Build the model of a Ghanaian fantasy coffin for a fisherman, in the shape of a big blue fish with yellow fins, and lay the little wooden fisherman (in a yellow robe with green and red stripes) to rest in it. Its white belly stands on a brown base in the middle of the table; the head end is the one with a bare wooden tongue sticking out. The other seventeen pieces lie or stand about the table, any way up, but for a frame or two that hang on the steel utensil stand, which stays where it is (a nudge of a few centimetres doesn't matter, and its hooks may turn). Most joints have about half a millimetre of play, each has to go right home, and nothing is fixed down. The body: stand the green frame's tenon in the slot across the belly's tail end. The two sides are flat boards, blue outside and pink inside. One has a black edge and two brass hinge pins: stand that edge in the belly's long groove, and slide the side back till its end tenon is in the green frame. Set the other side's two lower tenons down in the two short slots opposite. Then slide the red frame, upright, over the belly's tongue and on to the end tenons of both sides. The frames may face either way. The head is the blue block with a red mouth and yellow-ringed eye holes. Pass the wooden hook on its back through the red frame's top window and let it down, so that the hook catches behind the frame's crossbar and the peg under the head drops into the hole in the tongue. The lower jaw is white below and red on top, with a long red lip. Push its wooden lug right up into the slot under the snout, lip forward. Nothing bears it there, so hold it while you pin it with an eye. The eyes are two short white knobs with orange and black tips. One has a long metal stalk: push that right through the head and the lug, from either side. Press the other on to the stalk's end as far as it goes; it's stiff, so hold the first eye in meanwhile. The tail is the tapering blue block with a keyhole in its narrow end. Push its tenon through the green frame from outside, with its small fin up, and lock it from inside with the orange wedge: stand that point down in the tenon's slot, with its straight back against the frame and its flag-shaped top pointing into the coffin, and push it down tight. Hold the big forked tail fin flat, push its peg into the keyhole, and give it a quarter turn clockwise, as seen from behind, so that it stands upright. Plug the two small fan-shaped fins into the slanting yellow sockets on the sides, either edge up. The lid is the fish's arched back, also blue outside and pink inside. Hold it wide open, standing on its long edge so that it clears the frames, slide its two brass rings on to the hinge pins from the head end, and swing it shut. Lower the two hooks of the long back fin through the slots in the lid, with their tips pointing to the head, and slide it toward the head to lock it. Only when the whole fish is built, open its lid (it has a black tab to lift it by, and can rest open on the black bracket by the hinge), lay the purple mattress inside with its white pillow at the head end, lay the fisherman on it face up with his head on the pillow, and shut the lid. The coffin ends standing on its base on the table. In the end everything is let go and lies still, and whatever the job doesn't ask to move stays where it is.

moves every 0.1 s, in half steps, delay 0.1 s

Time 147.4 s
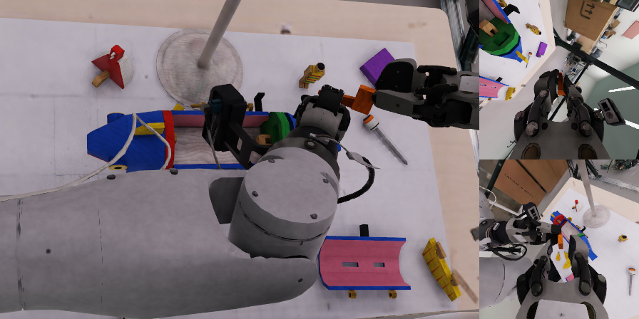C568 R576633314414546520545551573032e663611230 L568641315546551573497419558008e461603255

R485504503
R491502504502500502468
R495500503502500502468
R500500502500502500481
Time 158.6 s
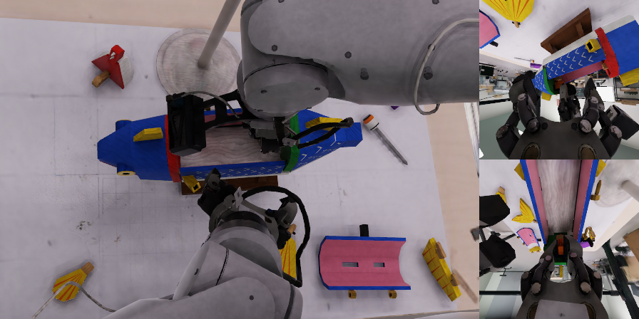C568 R557672312523597501491501600009e605566293 L550672292526577558409500541089e466622216

R496490507e494488501
R496490507
R495492505
R495492505
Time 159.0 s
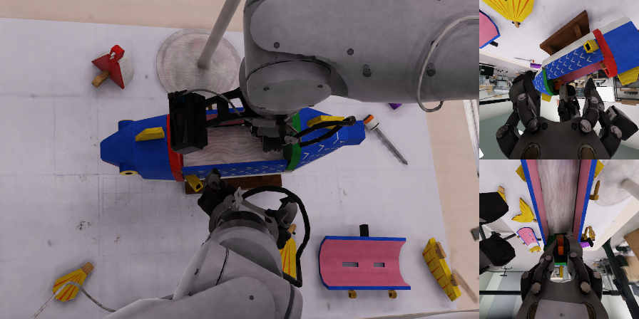C568 R557672312523597501492500600009e604565293 L550672292526577558409500541089e466622216

R495492505
R497492505
R497492505
R497494505
R497494505
R497494503
R497494503
R497494505
R497494505
R497494503
R497494503
R497494505
R497494505
R489496504502498498491
R481496504
R477498501502496500491
R475498501
R474500498500496502491
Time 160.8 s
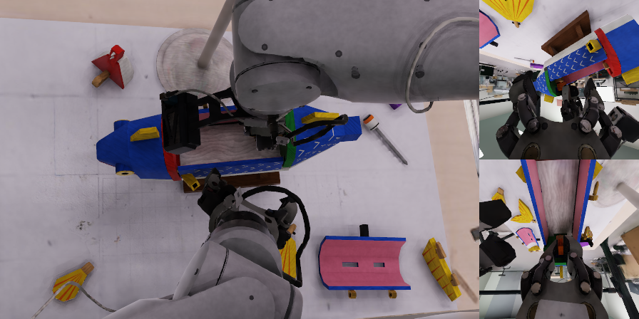C568 R555672312524597503490499600009e602565292 L550672292526577558409500541089e466622216

R474500498500494502491
R474500498e475494494
R474500498500496502492e475494494
R474500498500494502492
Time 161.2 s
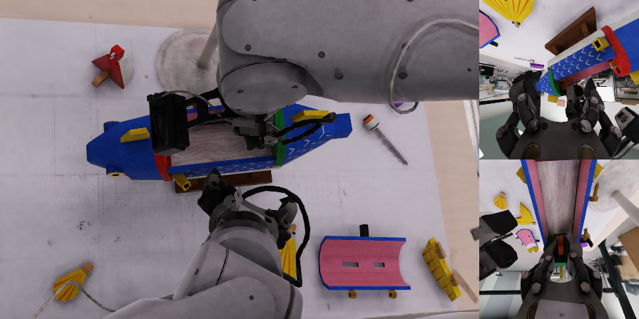C568 R551672312524597504488499599009e598566292 L550672292526577558409500541089e466622216

R474502496
R473504492500494502491
R477506493
R480506496498496500492
